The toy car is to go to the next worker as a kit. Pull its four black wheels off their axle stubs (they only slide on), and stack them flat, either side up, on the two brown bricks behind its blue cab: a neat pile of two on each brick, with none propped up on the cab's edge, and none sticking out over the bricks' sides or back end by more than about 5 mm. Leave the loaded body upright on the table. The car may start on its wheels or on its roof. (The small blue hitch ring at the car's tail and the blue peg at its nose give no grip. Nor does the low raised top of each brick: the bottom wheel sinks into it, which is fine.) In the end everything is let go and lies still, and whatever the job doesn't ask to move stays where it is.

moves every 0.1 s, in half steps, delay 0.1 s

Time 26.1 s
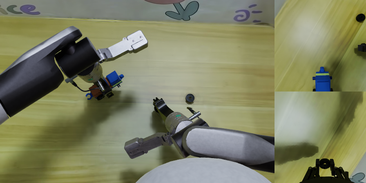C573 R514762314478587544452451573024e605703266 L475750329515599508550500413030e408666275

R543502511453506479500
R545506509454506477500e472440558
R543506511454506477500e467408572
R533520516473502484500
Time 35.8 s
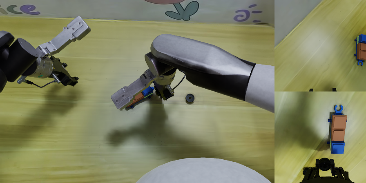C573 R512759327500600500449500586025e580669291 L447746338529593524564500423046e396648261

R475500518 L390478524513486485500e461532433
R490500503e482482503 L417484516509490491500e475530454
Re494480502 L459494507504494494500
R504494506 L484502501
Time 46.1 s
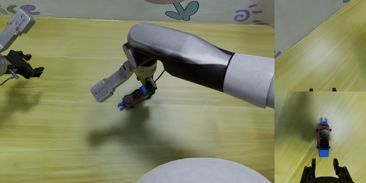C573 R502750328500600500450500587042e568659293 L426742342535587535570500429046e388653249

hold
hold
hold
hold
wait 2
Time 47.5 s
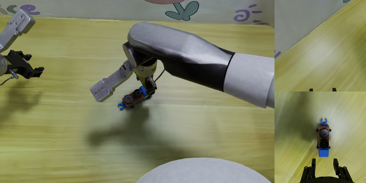C573 R502750328500600500450500587042e568659293 L426742342535587535570500429046e388653249

done
